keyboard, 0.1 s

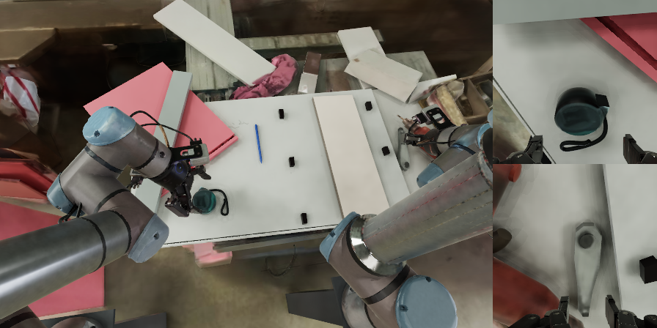R 563 716 439, 7 86 51, -99 0 14, 43. L -62 687 238, 51 85 -10, 20 0 98, 87. Camera 772, 6 90 43, 100 -7 0

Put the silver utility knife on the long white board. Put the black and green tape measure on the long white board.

R> f4 L> f6
